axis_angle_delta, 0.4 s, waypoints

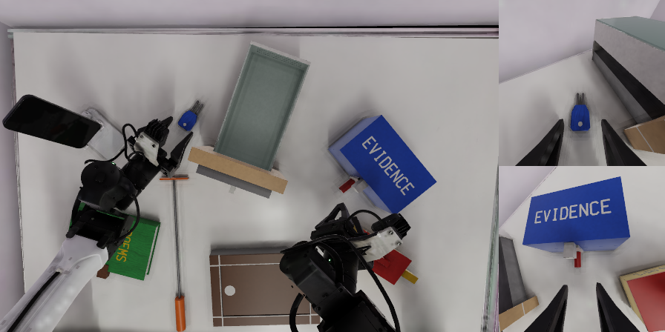R 397 -173 88, 53 -35 -77, -74 -64 -21, 40. L 568 172 43, 73 -54 -43, -60 -80 -1, 50. Camera 537 8 599, -8 2 -100, 0 -100 -2

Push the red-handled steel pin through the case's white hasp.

right position: -0.1 -0.3 0.5; rotation: 0.39 -0.50 0.78 0.6; gripper: 4.0
left position: 0.0 0.0 -0.1; rotation: -0.64 -0.69 0.34 0.4; gripper: 5.0
